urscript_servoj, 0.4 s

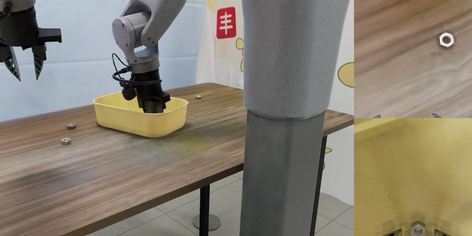R joints 5 -106 -60 -70 94 44 21, 363 19 18, -1 -19 -98, 100 -3 0, 18. L joints -21 10 35 -119 -72 54 -8, 350 339 186, 38 -18 -91, -43 -90 0, 29. Camera -381 589 337, 72 -62 -31, -65 -76 0
servoj([0.0826, -1.8506, -1.0520, -1.2180, 1.6420, 0.7671, 0.3639]) # right
rq_move(197) # right
servoj([-0.3637, 0.1702, 0.6137, -2.0728, -1.2620, 0.9439, -0.1436]) # left
rq_move(160) # left

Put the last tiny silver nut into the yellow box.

servoj([0.3375, -1.7957, -0.9615, -1.4107, 1.6760, 0.8177, 0.4228]) # right
rq_move(195) # right
rq_move(157) # left
